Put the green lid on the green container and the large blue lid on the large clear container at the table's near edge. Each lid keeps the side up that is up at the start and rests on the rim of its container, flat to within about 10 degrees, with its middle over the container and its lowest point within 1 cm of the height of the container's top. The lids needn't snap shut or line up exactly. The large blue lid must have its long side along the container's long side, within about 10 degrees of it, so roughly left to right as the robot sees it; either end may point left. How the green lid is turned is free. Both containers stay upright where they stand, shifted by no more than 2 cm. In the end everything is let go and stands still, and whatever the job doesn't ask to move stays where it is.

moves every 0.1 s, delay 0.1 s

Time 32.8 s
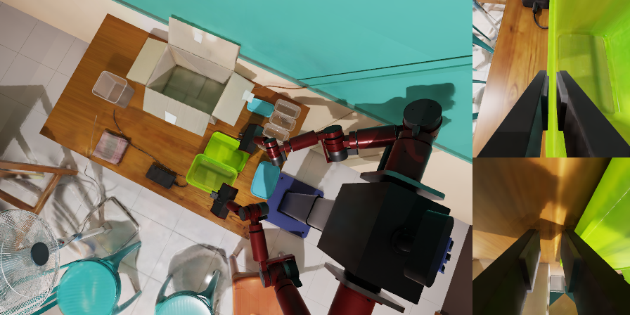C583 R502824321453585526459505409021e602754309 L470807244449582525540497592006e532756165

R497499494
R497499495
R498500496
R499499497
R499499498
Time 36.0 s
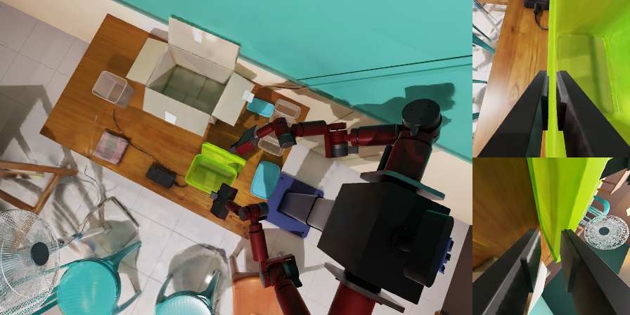C583 R492790298427559466472428436019e610761317 L469807244448582525539497592006e532756164

R500502496493500503500
R500503498496500502500
R500501498498499501517
R501499499500499500517
R500497500
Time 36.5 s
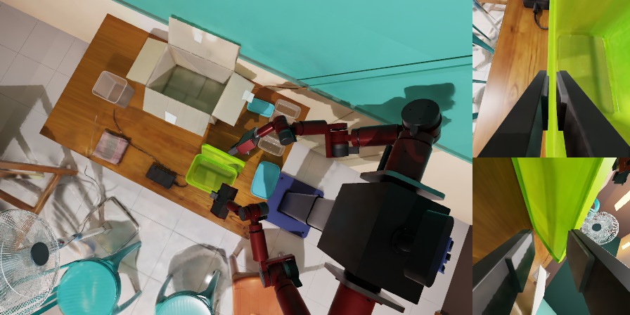C583 R491791296425554461474423441037e611762317 L469807244448582525539496592006e532756164

R500496499
R500498500
R500500501
R502506506
R504512510502500499500
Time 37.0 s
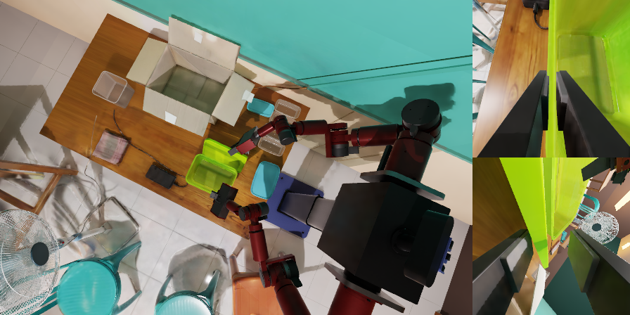C583 R492791297425554461475423441037e611762318 L469807244448582525539496592006e532756165

R506515512502500498492
R506514511502499498492
R506516513502499498488
R506519515502499499490
R504511510501500499476
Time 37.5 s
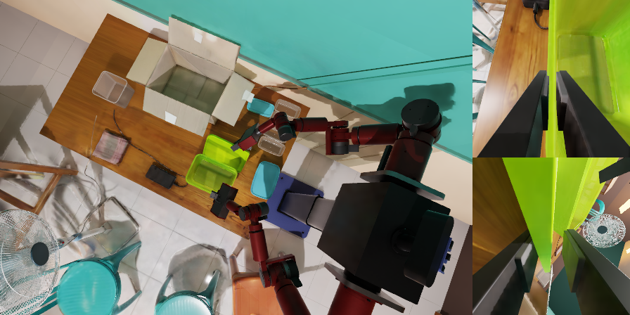C583 R495799304427558463473426438022e613763320 L469807244448582525539496592006e532756165

R501503503500500499478
R500500500500500500489
R500500500500500501489
R500500500500500500489
hold
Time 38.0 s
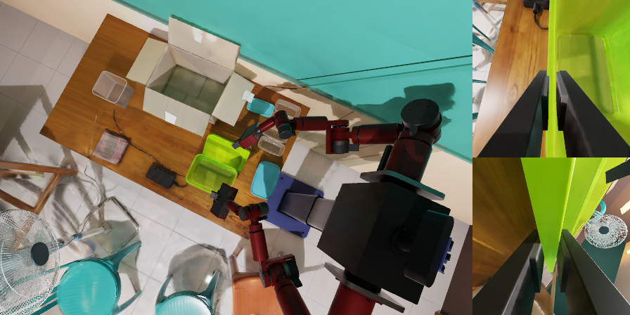C583 R495800305428558463472426438012e613763321 L469807244448582525539496592006e532756165

hold
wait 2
R501494502498500501490 L501500500499501500534
R502487505497499502490 L501500500499501500534
R503479510494499503490 L500491501500500500520
R503472514492499504490 L500482500
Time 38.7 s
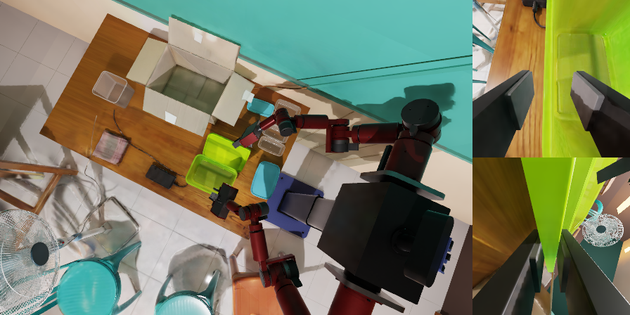C583 R496795306427554458475422442012e614763323 L470806244449582525540498592040e532756164

R504469516492499504490 L499472495501500500538
R504467516491499504490 L498465490501500500538
R499470508491500504490 L496476476500500500521
R495474499490500505490 L494487465
R490487482491499504490 L494495460
